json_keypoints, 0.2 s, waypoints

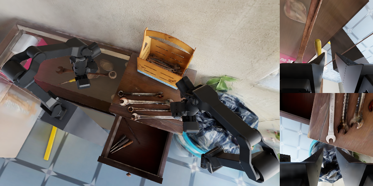R 163 -223 92, -2 -1 -100, 95 30 -2, 26. L 193 346 46, -21 24 -95, -78 -63 1, 22. Camera -97 -82 881, 35 11 -93, 31 -95 0
{"right": {"points": [164.8, -222.4, 211.9, 141.0, -230.2, 92.3, 184.8, -216.5, 91.5]}, "left": {"points": [218.1, 317.1, 159.6, 176.5, 333.1, 46.2, 209.3, 359.6, 45.8]}}

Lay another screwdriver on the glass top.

{"right": {"points": [164.1, -220.3, 211.6, 140.7, -229.9, 92.0, 184.7, -216.0, 91.2]}, "left": {"points": [143.9, 208.2, 167.3, 103.1, 222.0, 53.3, 136.0, 248.7, 52.6]}}
